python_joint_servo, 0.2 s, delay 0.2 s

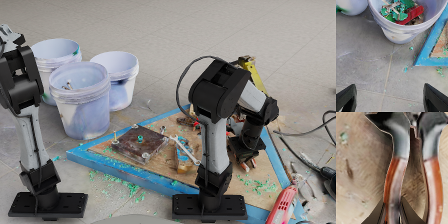R joints -41 80 38 -43 -10 -59, 181 -346 21, 17 9 -98, 33 -94 -3, 15. L joints 44 87 102 -92 32 65, 261 359 292, 50 -24 -83, -42 -91 1, 73. Camera -747 -125 835, 83 1 -56, 2 -100 0
right.servo_j([-0.711, 1.398, 0.657, -0.758, -0.179, -1.038])
right.gripper.move(0.015)
left.servo_j([0.773, 1.525, 1.775, -1.602, 0.551, 1.141])
left.gripper.move(0.073)

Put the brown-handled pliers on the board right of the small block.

right.servo_j([-0.713, 1.395, 0.650, -0.743, -0.166, -1.033])
right.gripper.move(0.000)
left.gripper.move(0.074)
